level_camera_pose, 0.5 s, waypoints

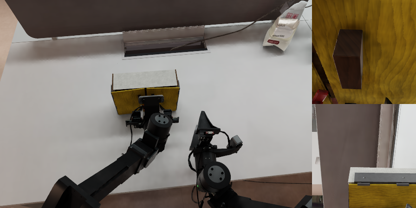R 131 610 287, 0 2 100, -1 100 -2, 87. L -19 693 383, -7 41 91, 100 2 6, 58. Camera 756, 0 87 50, 100 0 0
R533652322500502600499600498087 L495673346493541591600502506058

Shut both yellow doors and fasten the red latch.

R532652322500501600499600499088 L499676346492542590600503507058
